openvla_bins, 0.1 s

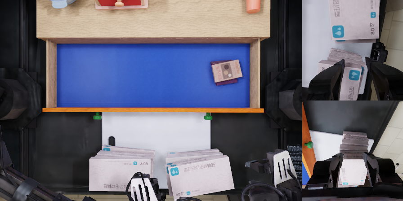R 260 189 582, -34 6 94, 18 98 0, 35. L 12 234 595, 34 -8 94, 18 98 2, 35. Camera 755, -1 1 -100

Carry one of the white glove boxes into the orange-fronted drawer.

126 129 129 128 128 128 146 130 128 129 128 128 128 146
